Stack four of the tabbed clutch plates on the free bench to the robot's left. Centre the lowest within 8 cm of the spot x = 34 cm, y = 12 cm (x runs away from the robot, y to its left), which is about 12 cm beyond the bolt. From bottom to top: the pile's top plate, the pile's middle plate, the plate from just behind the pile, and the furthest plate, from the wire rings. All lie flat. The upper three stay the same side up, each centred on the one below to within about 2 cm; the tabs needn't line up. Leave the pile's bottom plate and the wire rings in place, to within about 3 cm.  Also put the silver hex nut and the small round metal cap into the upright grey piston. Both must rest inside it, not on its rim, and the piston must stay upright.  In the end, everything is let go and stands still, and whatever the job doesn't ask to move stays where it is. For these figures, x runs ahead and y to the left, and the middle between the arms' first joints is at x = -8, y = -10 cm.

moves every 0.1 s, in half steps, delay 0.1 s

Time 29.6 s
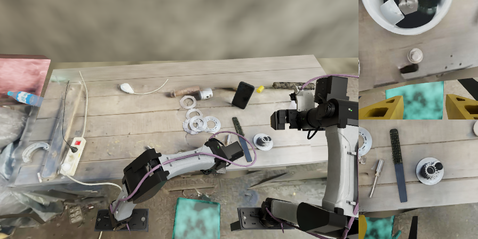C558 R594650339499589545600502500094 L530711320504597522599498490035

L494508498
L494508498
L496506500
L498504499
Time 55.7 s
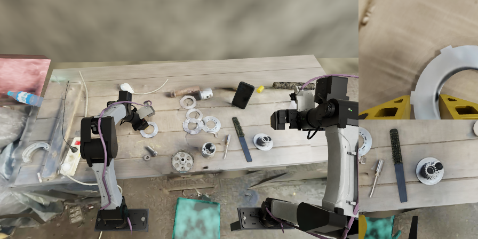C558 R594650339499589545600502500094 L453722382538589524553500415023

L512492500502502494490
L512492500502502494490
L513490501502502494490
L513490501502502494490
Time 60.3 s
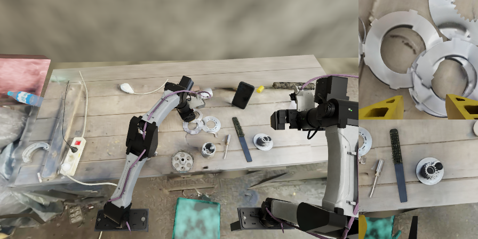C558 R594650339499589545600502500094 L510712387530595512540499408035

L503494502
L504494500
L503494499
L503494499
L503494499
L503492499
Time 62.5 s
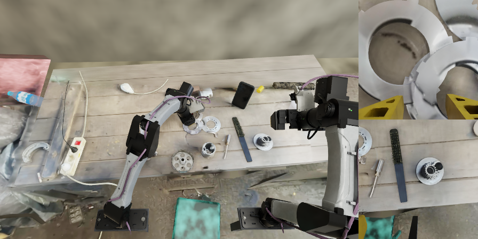C558 R594650339499589545600502500094 L510721387530595513541500409035

L507512500
L506510499
L506510499
L505510496
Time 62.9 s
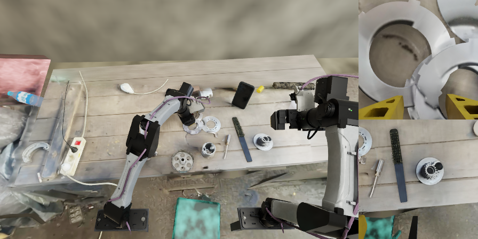C558 R594650339499589545600502500094 L510722387530594514541500409035

L505510496
L507508497
L505508496
L505508496
L505508496
L505510496
L505510496
L505508496
L505514496
L506520494
L506520494
L506518494
L507512497
L505512496
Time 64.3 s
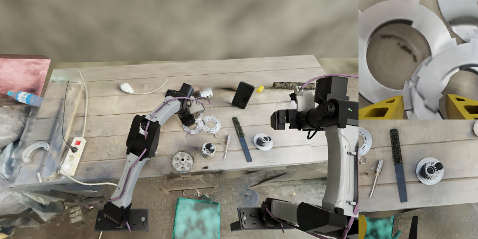C558 R594650339499589545600502500094 L511723387530594514541501409035

L505512496
L505512496
L505512496
L505512496
L505512496
L505512496
L505512496
L505512496
L505510496
L503510495
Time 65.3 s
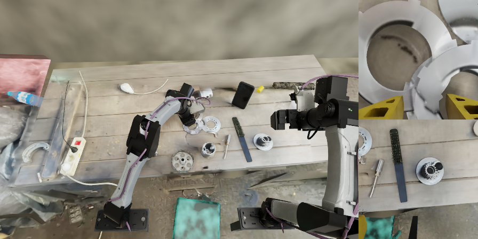C558 R594650339499589545600502500094 L511723387530594514541501409035

L502510497
L500510496
L502510494
L502512494496502502494
L500514496496502502494
L502512494497502501467
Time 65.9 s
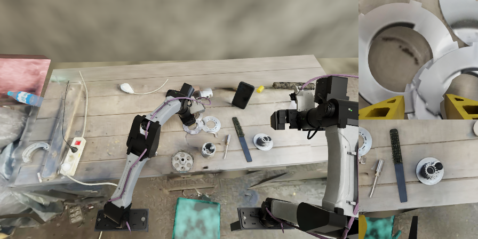C558 R594650339499589545600502500094 L511723388530594515541501409031

L499514490494502501470
L497514493496500502481
L497514493496500502481
L496514495496500502481
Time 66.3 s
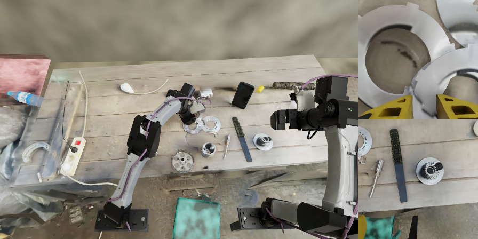C558 R594650339499589545600502500094 L512723388531594515541501409019

L494490494
L495468492
L495426492
L494386494499498502490
L462362492500494500490
L428360489501488498490
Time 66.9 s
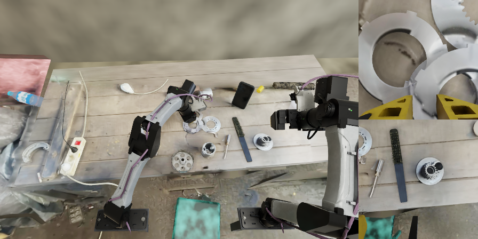C558 R594650339499589545600502500094 L512716388530595513541500409019

L400398478497488501490
L384410485501488498490
L386420493508488495490
L423428498512494493490
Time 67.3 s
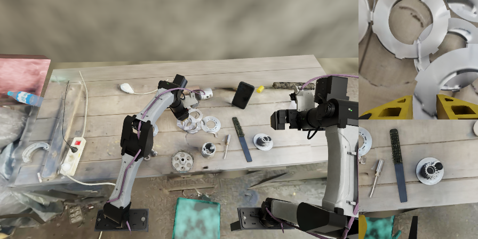C558 R594650339499589545600502500094 L499709385526596510547496412019

L433434500514498493490
L432434506517500492490
L422434500515500491490
L435430505515500491490
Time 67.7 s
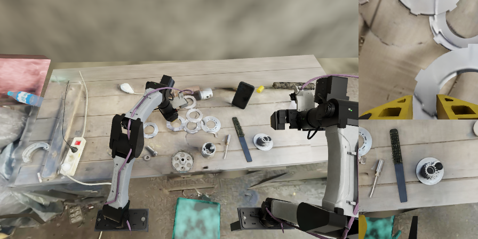C558 R594650339499589545600502500094 L487709383524597509551495414019

L428430508518498490490
L428434504517498492490
L418438495515498491490
L436436499514500493490
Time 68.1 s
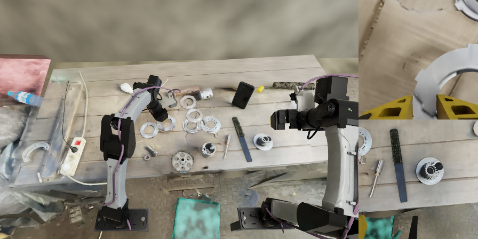C558 R594650339499589545600502500094 L475708383524596511554496416019

L432442502517500492490
L432450499516500494490
L421458494514498493490
L440454497516500494490
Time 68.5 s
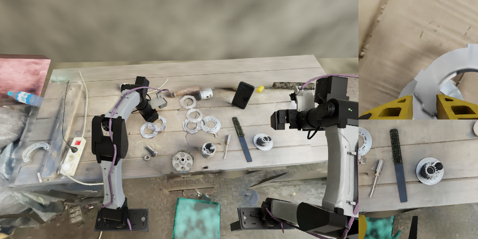C558 R594650339499589545600502500094 L463709382524596512557495418019

L457476503516500494490
L478492505518500495490
L488502507516500494490
L489498510516500494490
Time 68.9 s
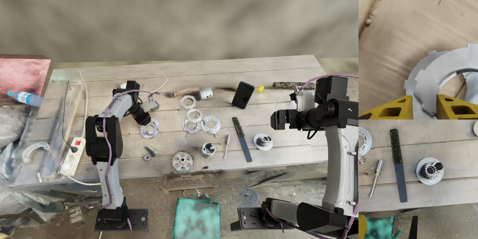C558 R594650339499589545600502500094 L455715380524596512560495420019

L494488517519502493490
L494486517518502495490
L496488514516502494490
L495486511513502494490
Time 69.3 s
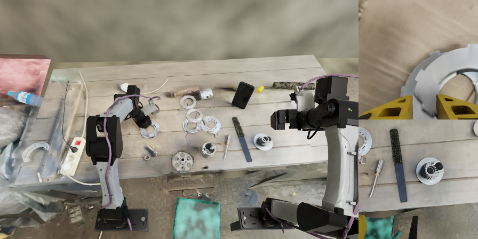C558 R594650339499589545600502500094 L455719380524596514560497420019

L495486511510502495490
L495486511510502495490
L495490508509502494490
L495496504506502494490
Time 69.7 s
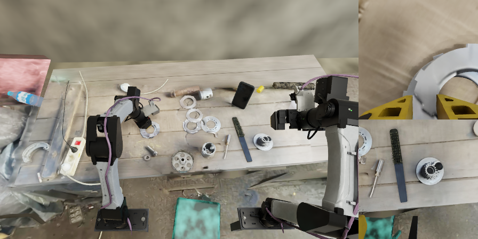C558 R594650339499589545600502500094 L455721381524596517560498420019

L496494502506502494490
L495488504505502496490
L496484502505502496490
L495482504505502496490
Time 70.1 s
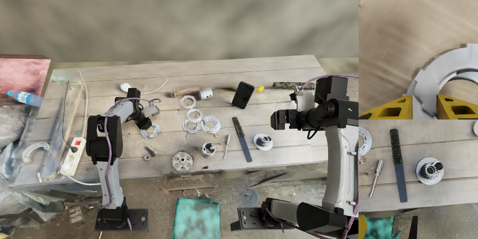C558 R594650339499589545600502500094 L455723381525595517560499420019

L495480504506502494490
L495480504505502496490
L496480502505502496490
L496480502505502496490
L496480502505502496490
L496480502505502496490
L496480502505502496490
L496480502505502496490
L496482502505502496490
L496482502
L499482502
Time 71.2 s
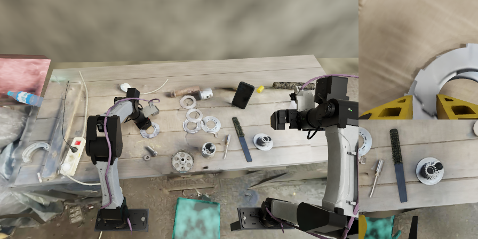C558 R594650339499589545600502500094 L454723381526595517560498420019

L501482503
L501480503
L501480503
L501480503
L501478503504500498514
L501476503504500498508
L501474503504500498507
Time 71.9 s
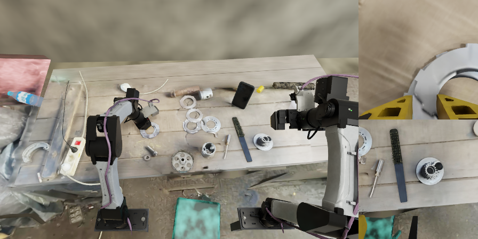C558 R594650339499589545600502500094 L454723381526595517560498420019

L500472504
L498468506
L498466506
L498440506
L498414506507500500500
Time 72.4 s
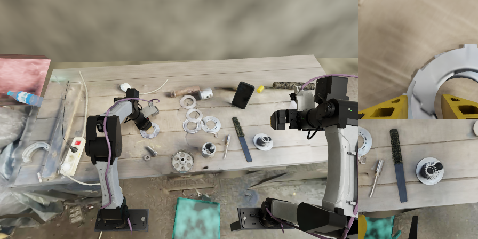C558 R594650339499589545600502500094 L454723381527595516560497420027

L505376510507494500508
L514350511510488499508
L541368514508480498505
L562402511506472499500
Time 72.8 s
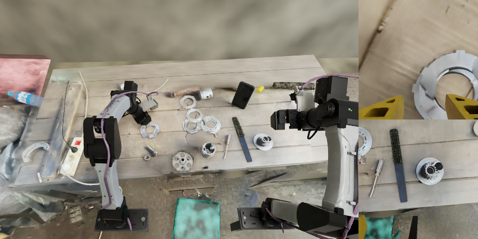C558 R594650339499589545600502500094 L455712383527594519561499421034

L581438507500470500500
L586462510497466501500
L580470523502462501500
L575482532502460501500
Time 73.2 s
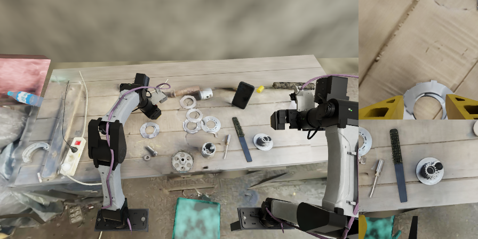C558 R594650339499589545600502500094 L469700385526593524569499427034

L546496525501466503500
L549502527501466503500
L554498530503466502500
L570492538506462502500
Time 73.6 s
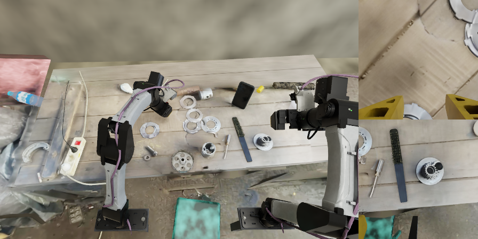C558 R594650339499589545600502500094 L480700387523594527578498437034

L555492529503470502500
L558494525503470502500
L556494527503468502500
L566496531503464502500
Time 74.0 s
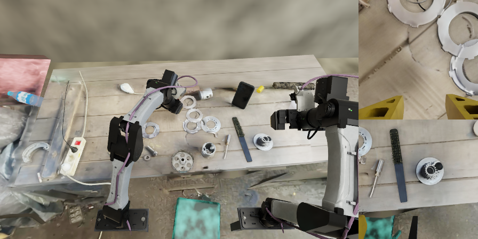C558 R594650339499589545600502500094 L491700391522593530583498444034

L545498522502470504500
L550512515500470504500
L543524514500468504500
L545528522502466504500
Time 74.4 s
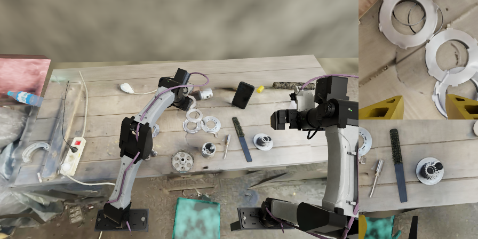C558 R594650339499589545600502500094 L502700395519592534590498456034

L535528516501470506500
L518528509501476506500
L501526506502480504500
L491524503504484505500
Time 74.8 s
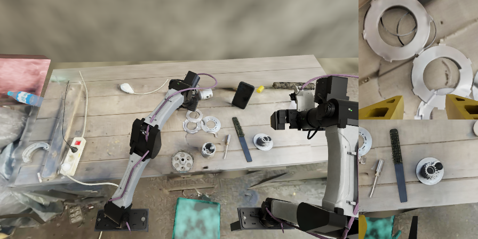C558 R594650339499589545600502500094 L509706397515592535594498465034

L491524506504486505500
L496504514511488502500
L499492521514488500500
L497496515512490500500
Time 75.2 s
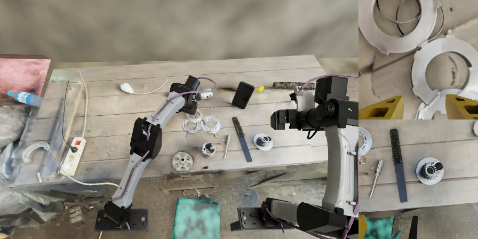C558 R594650339499589545600502500094 L508713396512594532595498469034

L497490515512490500500
L498482518512490500500
L499478516512492500500
L497476515512492500500
